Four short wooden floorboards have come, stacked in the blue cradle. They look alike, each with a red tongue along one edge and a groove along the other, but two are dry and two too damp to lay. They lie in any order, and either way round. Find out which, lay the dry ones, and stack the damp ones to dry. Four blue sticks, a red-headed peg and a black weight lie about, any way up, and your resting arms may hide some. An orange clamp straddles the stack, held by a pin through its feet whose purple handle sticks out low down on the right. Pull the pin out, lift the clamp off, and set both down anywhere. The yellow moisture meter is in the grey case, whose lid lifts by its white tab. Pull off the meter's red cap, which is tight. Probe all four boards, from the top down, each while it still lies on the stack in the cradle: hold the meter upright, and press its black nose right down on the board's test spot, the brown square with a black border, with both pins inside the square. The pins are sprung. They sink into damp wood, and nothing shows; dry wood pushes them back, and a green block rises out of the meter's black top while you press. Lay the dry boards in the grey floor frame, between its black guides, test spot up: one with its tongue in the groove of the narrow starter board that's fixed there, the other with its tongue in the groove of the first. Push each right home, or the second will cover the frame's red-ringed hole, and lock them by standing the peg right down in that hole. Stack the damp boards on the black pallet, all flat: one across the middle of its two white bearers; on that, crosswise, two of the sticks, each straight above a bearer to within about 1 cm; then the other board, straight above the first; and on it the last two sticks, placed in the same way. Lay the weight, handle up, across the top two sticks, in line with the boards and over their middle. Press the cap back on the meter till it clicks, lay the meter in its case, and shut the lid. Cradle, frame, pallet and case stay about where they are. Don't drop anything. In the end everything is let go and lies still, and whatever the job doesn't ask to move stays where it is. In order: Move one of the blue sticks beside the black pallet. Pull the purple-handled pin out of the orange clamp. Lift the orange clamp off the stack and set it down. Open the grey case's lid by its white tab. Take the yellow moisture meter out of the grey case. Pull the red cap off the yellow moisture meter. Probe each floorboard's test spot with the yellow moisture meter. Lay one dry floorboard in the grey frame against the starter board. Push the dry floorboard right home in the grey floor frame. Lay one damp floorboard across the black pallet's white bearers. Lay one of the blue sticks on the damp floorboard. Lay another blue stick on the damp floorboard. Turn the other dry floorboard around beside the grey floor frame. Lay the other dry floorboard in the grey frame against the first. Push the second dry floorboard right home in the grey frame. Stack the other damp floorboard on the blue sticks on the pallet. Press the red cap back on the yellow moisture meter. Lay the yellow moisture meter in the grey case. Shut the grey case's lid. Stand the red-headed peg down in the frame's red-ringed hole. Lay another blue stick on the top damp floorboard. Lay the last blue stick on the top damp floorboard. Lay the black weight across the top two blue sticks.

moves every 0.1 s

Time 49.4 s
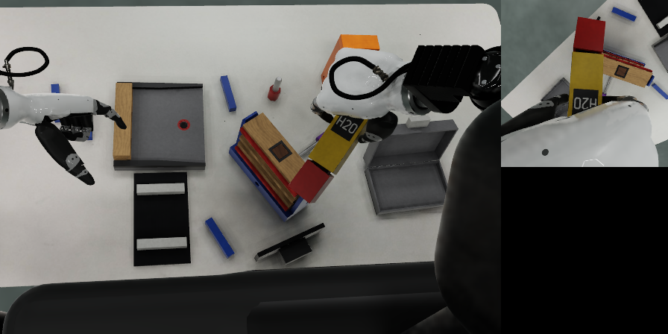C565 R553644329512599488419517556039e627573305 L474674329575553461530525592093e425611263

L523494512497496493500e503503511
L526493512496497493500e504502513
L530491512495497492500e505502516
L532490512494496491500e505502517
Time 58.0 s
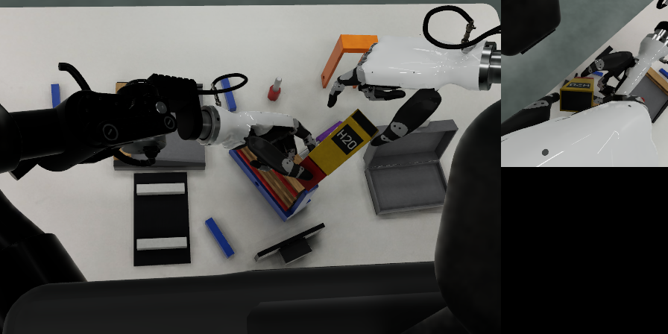C565 R554639329456579457423493564066e649586296 L547662322586503449546540579028e446607296

R501506500494501509500 L502501505509500496490
R501506499494500509500 L502502506509500497490
R501505500496500505500 L502501503505500498490
R501505500497501504500 L502500502504500498490
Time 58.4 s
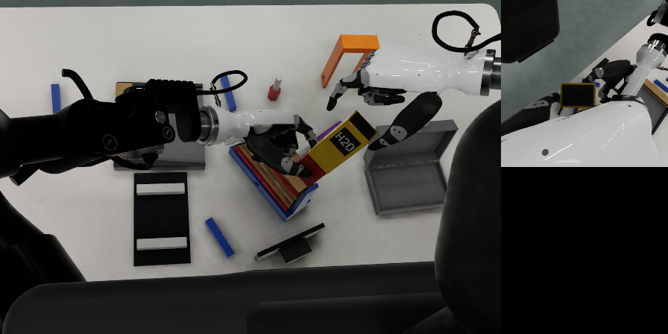C565 R553641328448571452424489564066e651589295 L547662324586505449547530583028e446609296

R499503499497500505500 L502500503506500498490
R500505499496500505500 L502500503506500498490
R500504500497500504500 L502500502503500498490
R500504499497500503500 L502500502503500498490
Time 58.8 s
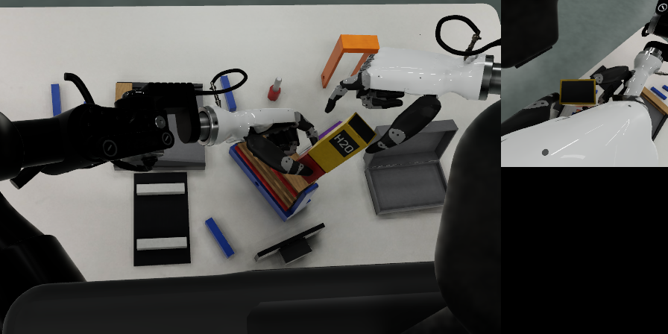C565 R553641328444565449425486564066e652591295 L547662324586506450548523585028e446610296

R499504499497499504500 L502500502505500498490
R498504498497499505500 L502500503505500498490
R499505498497500504500 L502500502505500498490
R499505498497499504500 L502500502505500498490
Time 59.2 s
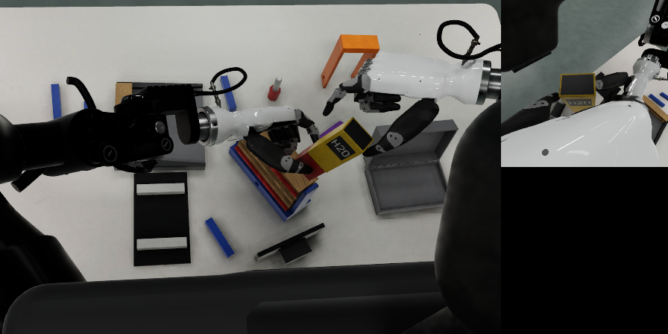C565 R552642327441560446425483564066e652593295 L547663325586508450548517586028e446611296

R498504498497499504500 L502499502504500498490
R498504498496499504500 L502499503505500498490
R498504497496499504500 L502500503505500498490
R499503499498500502500 L502500501
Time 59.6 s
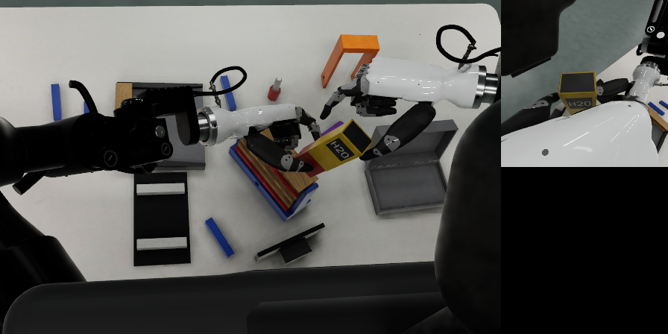C565 R552643326438554442425481563066e652595296 L548663326587509451548510587028e446613296

R499502500
hold
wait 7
R500501498503500500500
R500503496507500500500
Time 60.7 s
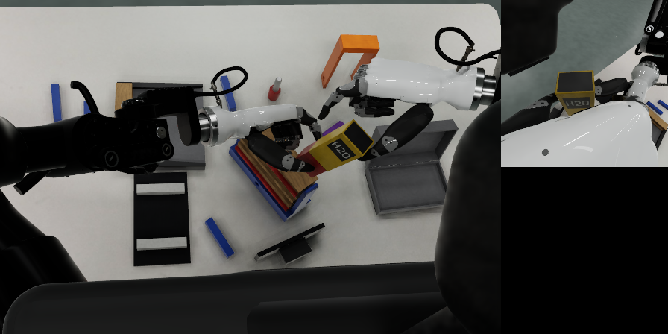C565 R551644326438554443425480563066e652595296 L548662326587508451548509587028e446613296

R501503493509500499500
R501503494509501499500
R501501496505501499460
R501500498500500500460
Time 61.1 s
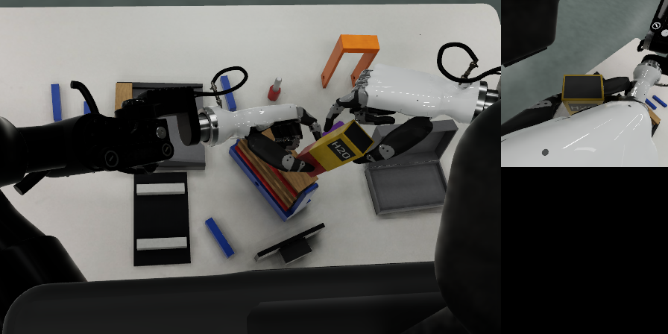C565 R551645324438561450425474561043e654595294 L548662326587508451548509587028e446613296

R501500499500500500460
R500500500500500500467
R500500499500500500467
R500500499500500500467
R501497499
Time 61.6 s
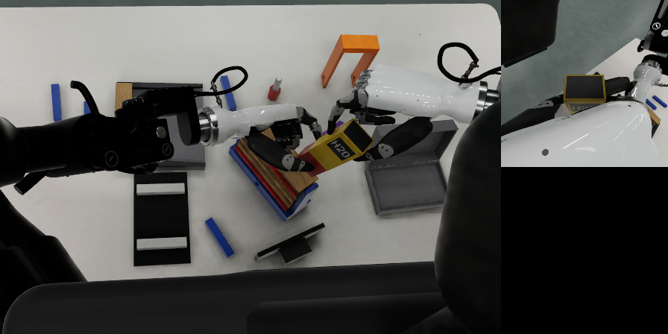C565 R551645324438561450426475562038e654595294 L548662326587508451548509587028e446613296

R502495499
R502489498
R503484498
R504477497
